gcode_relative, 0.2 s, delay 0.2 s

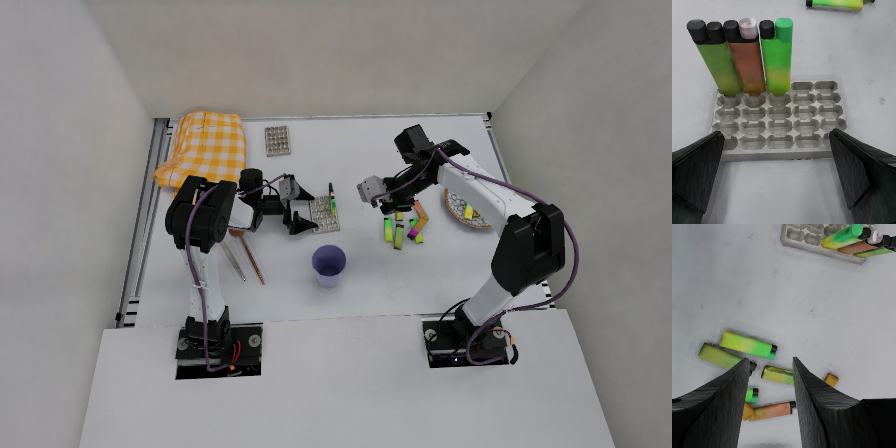R 303 -115 137, -1 56 -83, 93 31 19, 34. L 362 74 27, 10 -98 -17, -99 -10 0, 90. Camera -153 38 917, 47 -3 -88, -4 -100 2

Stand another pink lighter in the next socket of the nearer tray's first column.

T1 G91 G1 X-7.3 Y-13.0 Z-6.3 A-6.6 B-2.1 C3.7 S36.5
T2 G91 G1 X0.0 Y0.0 Z0.5 A-0.3 B-0.3 C0.0 S89.6
